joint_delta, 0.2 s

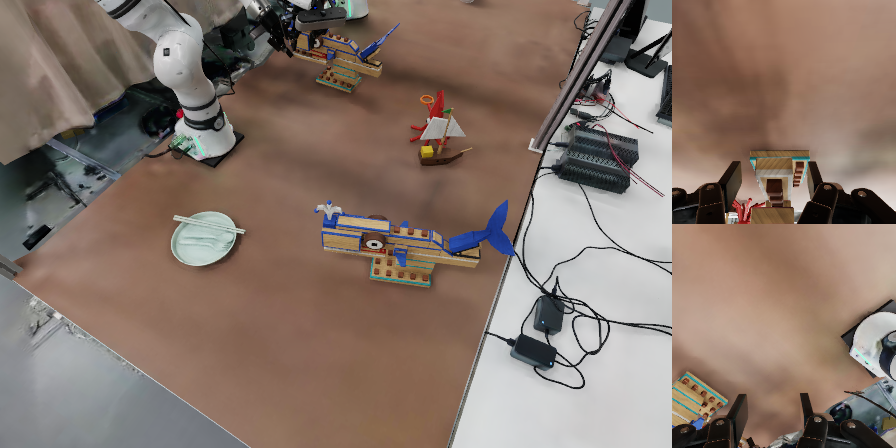R joints 34 -30 -10 -136 8 93 63, 282 -349 356, -30 11 -95, -61 -79 10, 48. L joints -71 35 -42 -119 67 101 27, -9 12 74, 72 1 -69, 0 100 1, 59. Camera 838 -1160 901, -28 50 -82, 88 48 -1

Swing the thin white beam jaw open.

R500500500500500500500501 L514499502486510531496501
